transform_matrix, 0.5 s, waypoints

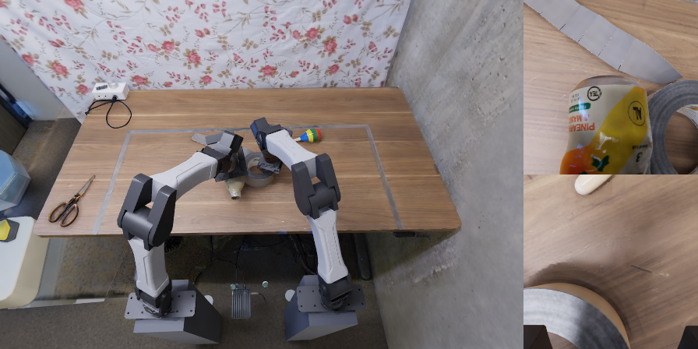R 434 -91 28, 30 -15 -94, -40 -92 1, 30. L 407 41 62, 56 -6 -82, 13 -98 16, 62. Camera -139 -34 899, 55 -3 -84, -4 -100 1
right matrix: 0.864 -0.403 0.304 0.434 -0.375 -0.915 -0.148 -0.091 0.338 0.014 -0.941 0.028; gripper: 0.030
left matrix: 0.816 0.133 0.563 0.407 0.199 -0.978 -0.056 0.041 0.543 0.158 -0.825 0.062; gripper: 0.062

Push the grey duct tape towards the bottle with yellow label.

right matrix: 0.830 -0.424 0.363 0.445 -0.379 -0.905 -0.191 -0.105 0.410 0.020 -0.912 0.024; gripper: 0.000
left matrix: 0.829 0.154 0.538 0.402 0.179 -0.984 0.006 0.049 0.530 0.092 -0.843 0.034; gripper: 0.022
